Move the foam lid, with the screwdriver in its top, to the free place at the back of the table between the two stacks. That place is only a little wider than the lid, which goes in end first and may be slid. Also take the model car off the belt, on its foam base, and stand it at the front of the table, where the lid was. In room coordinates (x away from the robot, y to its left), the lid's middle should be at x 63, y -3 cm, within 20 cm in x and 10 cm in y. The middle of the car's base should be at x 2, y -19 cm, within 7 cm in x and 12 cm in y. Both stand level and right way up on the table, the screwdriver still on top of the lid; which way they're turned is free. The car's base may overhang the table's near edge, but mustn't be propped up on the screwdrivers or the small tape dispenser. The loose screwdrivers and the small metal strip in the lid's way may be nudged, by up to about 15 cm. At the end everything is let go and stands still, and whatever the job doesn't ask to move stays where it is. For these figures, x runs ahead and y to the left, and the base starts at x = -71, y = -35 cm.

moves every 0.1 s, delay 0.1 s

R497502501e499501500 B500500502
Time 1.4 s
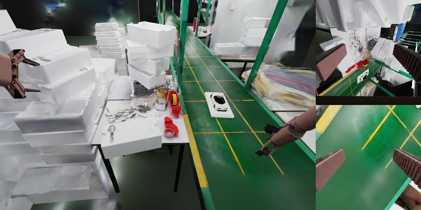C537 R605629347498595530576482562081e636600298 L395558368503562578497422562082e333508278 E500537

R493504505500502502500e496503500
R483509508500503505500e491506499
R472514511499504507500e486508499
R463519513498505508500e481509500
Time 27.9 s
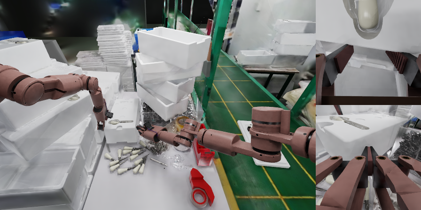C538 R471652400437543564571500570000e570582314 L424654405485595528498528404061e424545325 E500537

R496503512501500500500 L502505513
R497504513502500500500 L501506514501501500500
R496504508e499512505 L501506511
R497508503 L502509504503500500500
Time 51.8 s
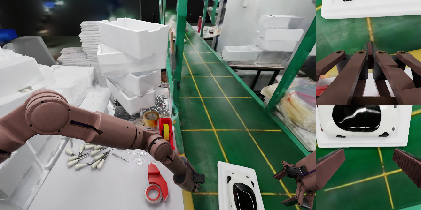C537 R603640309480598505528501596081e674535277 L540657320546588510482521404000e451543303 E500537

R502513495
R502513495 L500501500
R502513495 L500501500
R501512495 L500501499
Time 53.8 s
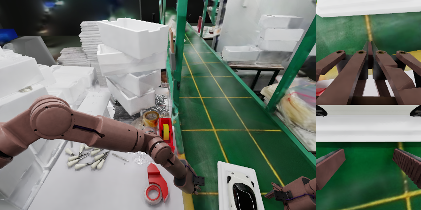C537 R604668304480598505527500596081e671546288 L540660320546588511482521404000e451546303 E500537

R492508502 L501503500
R489504503 L500503500
R487500504500498500500 L500502499
R487500504 L500501499
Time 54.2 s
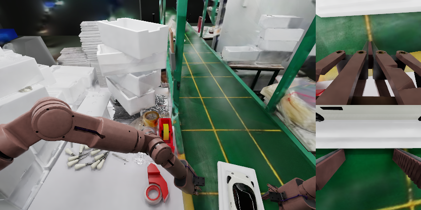C537 R601671304481598504527501596081e669549292 L541661320546588510482521404000e451547303 E500537

R486500505500498501500 L500501500
R486499505500497501500 L500502500
R491499503
R490499503 L501502499
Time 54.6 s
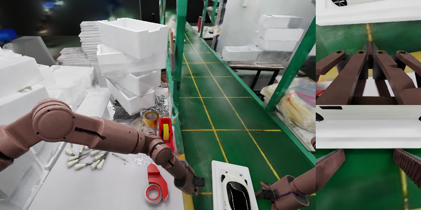C537 R596671306480598504524501597081e666552296 L541662320546588510482521404000e451548303 E500537

R488500504500499500500 L502504499
R486500505500498500500 L502505499
R487499505500498500500 L502505500
R487499504500498500500 L502504500
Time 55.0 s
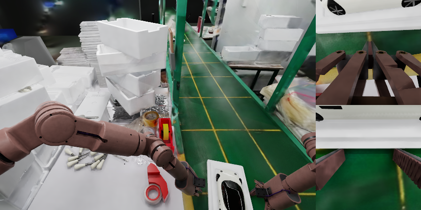C537 R591671308480598503522501598081e663555299 L542663320546588511482521404000e452550303 E500537

R490499503 L501503499
R492499502 L503501499
R494500501 L506500499e501510498
R495499501 L506498499e500508499
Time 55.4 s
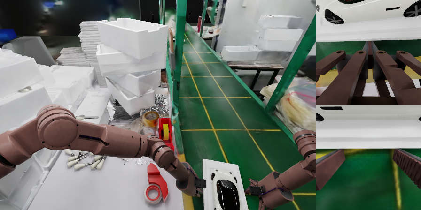C537 R587671309480598503521501598081e661557302 L543665320546588511482521404000e452552302 E500537

R495498501 L505497499
R495497501 L504496500
R495496501 L505494499
R497495501 L504492499
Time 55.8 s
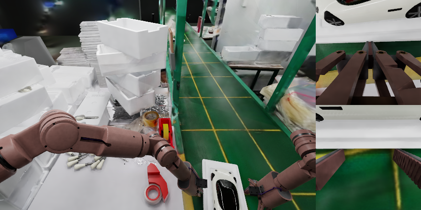C537 R587671309482598503520501598081e660557303 L543665320545589510481521404000e452554302 E500537

R498493501 L502492500
R498484501 L502484500
R498476501 L502475499
R498484502 L502483500
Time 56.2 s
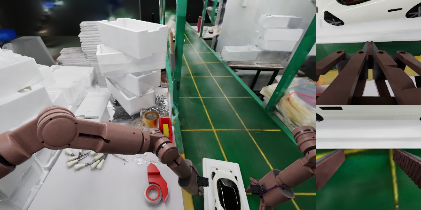C537 R587666308482598502520502598081e660555303 L543660319544589510481520404000e452551302 E500537

R498495502 L502494500
R498499501 L502498499
R498499501 L502498500
R498499501 L502498500
R498499501 L502499499
R498499501 L502499499
R498499501 L502498499
R498499501 L502498499
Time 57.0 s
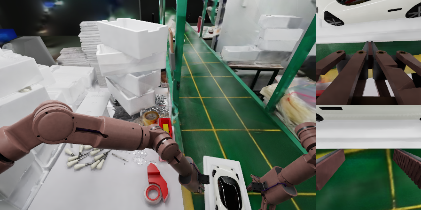C537 R587664309482598502520501598081e661554303 L543658320544589510481521404000e452547302 E500537

R495496500 L499496501499501500500
R493494499 L497494502
R489493499 L494492501
R487491498500501501500 L491491499500501499500
R484489497500502501500 L489488499500502499500
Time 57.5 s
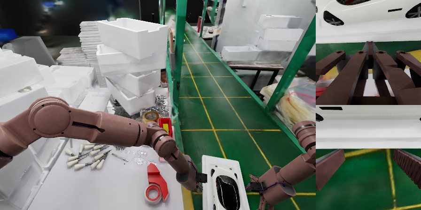C537 R584661308482598503522501598081e659554305 L541656320544589509479520404000e450545304 E500537

R482488497 L487486499
R479486497501502501500 L485485499500502500500
R478485496501503501500 L484484499500503500500
R477485496 L484483500
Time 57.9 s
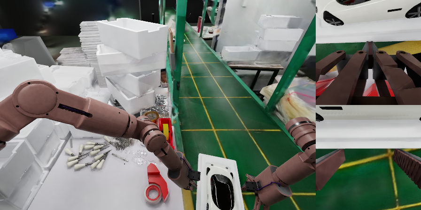C537 R577656306482598503526501597081e653555310 L534651319544589507475520405000e445537308 E500537

R477485496500502500500 L483483499500502499500
R477484496500503500500 L483483499500503499500
R476484495 L483483499500502499500
R477485496500502501500 L484483499500502499500
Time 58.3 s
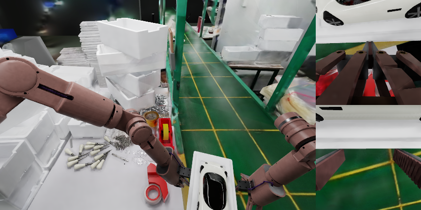C537 R568650304483598504529501596081e643556317 L525644318545589506472520406000e437528312 E500537

R477485496 L484484499500503500500
R480486496501502501500 L486485500
R482487497 L488487499500501499500
R485490498 L491489499
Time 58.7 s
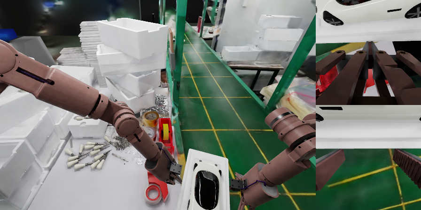C537 R560644302483598505533501594081e634555323 L518639318544589504469520407000e431522314 E500537

R488493499500501501500 L493491499500501500500
R493496500 L497494500
R497498500 L501497500
R498499501 L502498499
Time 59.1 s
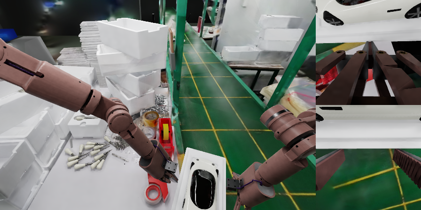C537 R556642301483598505534501594081e629555324 L515636318544590504467520408000e427519314 E500537

R498499501 L502498499
R498498500 L502498500
R498498501 L502498499
R499499501 L502499499
L502499500
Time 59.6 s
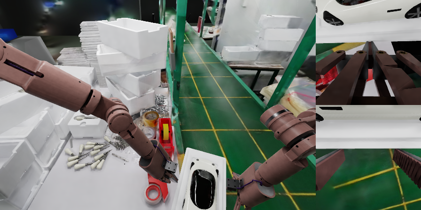C537 R556642301483598505534501594081e629555324 L515636318544590504467520408000e427519314 E500537

R498499501 L502498500
R498499501 L502498499
R498499501 L502498499
R498499501 L502498499 B499504500
R498499501 L502498499 B497509500
R498499501 L502498500 B495513500
R498499501 L501499499 B493516500
R498499501 L502498499 B492517500
R499499500 L502498500 B492517500
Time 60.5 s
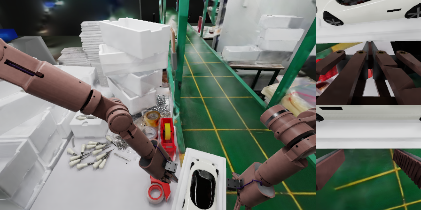C537 R556646299483598505534501594081e628559322 L514640315544590504467520408000e427523312 E500537

R498498500 L502498500 B492517500
R498498501 L502498499 B492518500
R498499501 L502499499 B492518500
R498499501 L502498499 B492518500
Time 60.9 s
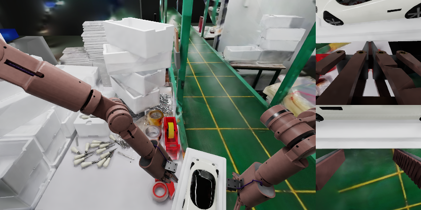C538 R555642299483598505535502594081e628555322 L514637316544590503467520408000e426520313 E500537

R499499501 L502498499 B492517500
R498499501 L502498500 B492517500
R498499501 L502498500 B492517500
R498499501 L502499499 B492517500
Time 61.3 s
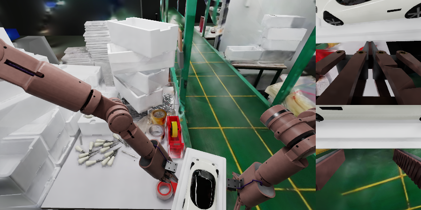C538 R557644302483598505534501594081e630556325 L516638319544590504467520408000e428521315 E500537

R498499501 L502498499 B492517500
R499499501 L502498499 B492517500
R498499501 L502498499 B492518500
R498499501 L502498500 B492518500
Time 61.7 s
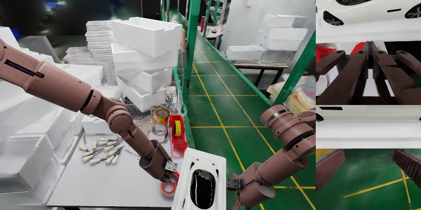C537 R555642299483598505534501594081e628554323 L514636315544590504468520407000e426519311 E500537

R498499501 L501498499 B492518500
R498498501 L502498499 B492517500
R498498500 L502498500 B492517500
R498499501 L502499499 B492517500
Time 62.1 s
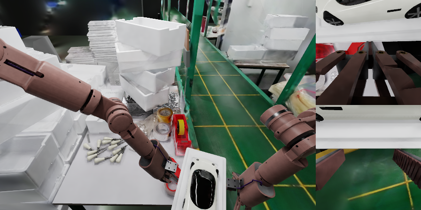C538 R558646302483598505535502594081e631559326 L517641319544590504467520408000e429524316 E500537

R498499501 L502499499 B492517500
L502498500 B492517500
L502498499 B492517500
L502498499 B492517500
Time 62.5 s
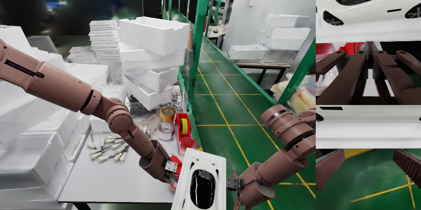C537 R553645297483598505534502594081e625558320 L511639314544590504467520408000e424522310 E500537

L502498499 B492518500
R499499501 L502498500 B492518500
R499499501 L502498500 B492518500
R498499501 L502498499 B492517500
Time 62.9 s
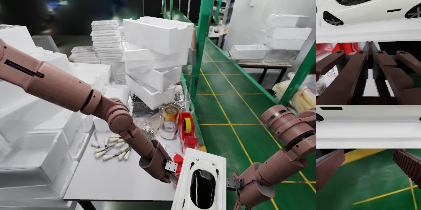C538 R556644297483598505535501594081e629556320 L515638315544590503466520408000e427521312 E500537

R498499501 L502498499 B492517500
R498499501 L502498499 B492517500
R498499501 L502498499 B492517500
R498499501 L502498499 B492518500
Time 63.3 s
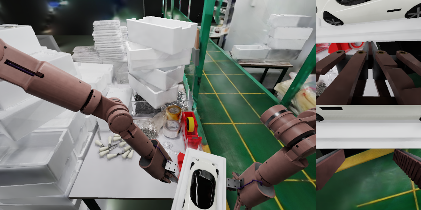C537 R554640297483598505534501594081e626553321 L512634314544590504467520408000e425518310 E500537

R498499501 L502498500 B492518500
R498499501 L502498500 B494513500
R498499501 L502499499 B496508500
L501499499
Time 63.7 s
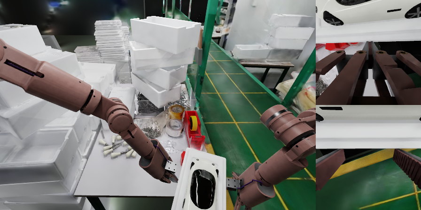C537 R556644298483598505534501594081e629557322 L515638314544590504468520407000e427522310 E500537

R499499501 L502498499
R499499501 L502498500
R498498501 L502498500
R492499501500501500500 L497499502500501499500
R486500503500502500500 L491500504500503499500
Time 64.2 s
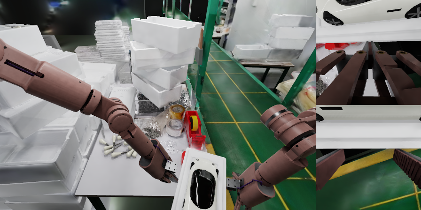C537 R556644298483598505534502594081e628557322 L515638315544590504467520408000e427522311 E500537

R484500503501503501500 L490499506499503499500
R485500502501503501500 L491499506499503499500
R485500502500502500500 L491500506500502500500
R485501503500502500500 L491500505500502500500
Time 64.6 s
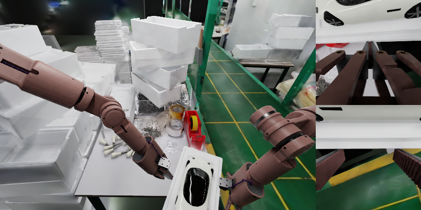C537 R550645299484598506539501592081e621559324 L510639317545589502463520409000e420524314 E500537

R484501503500503501500 L490500505500503499500
R488500502 L493499504
R488500502501501500500 L494500504499501500500
R486500503501502500500 L492501504499503500500
